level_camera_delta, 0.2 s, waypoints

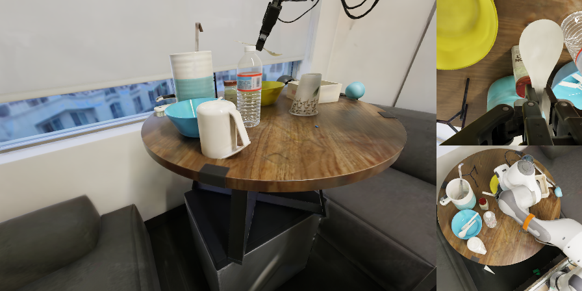R 120 -6 571, -36 93 4, -17 -3 -98, 12. Camera 191, -3 48 88, 100 7 0

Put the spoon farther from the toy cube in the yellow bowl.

R496549577505493509488
